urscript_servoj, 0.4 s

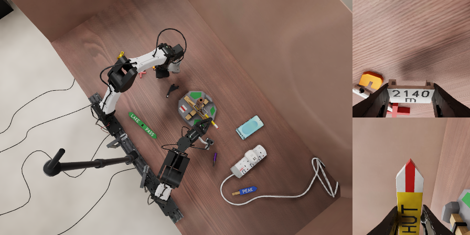R joints 31 116 29 88 24 88, 415 -86 133, 99 11 1, 1 0 -100, 22. L joints 1 125 94 -70 -5 29, 366 284 35, -20 9 -98, -44 -90 1, 46. Camera 181 -132 1406, 8 12 -99, 81 -58 0
servoj([0.5414, 2.0258, 0.5090, 1.5329, 0.4223, 1.5439]) # right
rq_move(198) # right
servoj([0.0248, 2.1862, 1.6395, -1.2229, -0.0938, 0.5053]) # left
rq_move(135) # left

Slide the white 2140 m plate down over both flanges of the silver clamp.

servoj([0.5421, 2.0371, 0.5261, 1.5203, 0.4291, 1.5437]) # right
rq_move(227) # right
servoj([-0.0027, 2.0135, 1.4949, -0.9965, 0.1473, 0.5002]) # left
rq_move(163) # left
